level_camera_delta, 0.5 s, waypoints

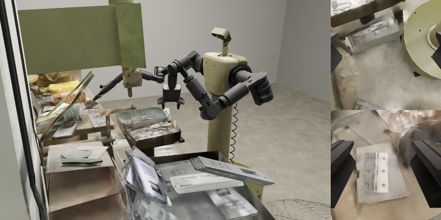R -549 697 2178, -78 63 1, 1 0 100, 48. L 31 566 1590, -2 80 60, 100 1 2, 72. Camera 802, 0 34 94, 100 0 0

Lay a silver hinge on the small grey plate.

R504498503500500500502 L500500500500500500499
